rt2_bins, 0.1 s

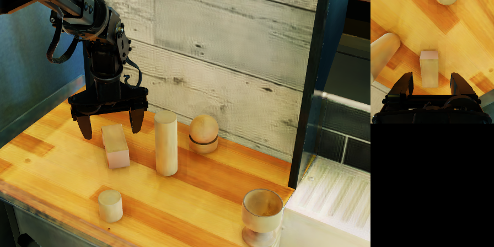R 358 177 59, 12 13 -98, -72 70 0, 56. Camera -100 -238 524, 67 43 -61, 54 -84 0

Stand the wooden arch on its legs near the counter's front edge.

0 130 129 128 128 129 127 0
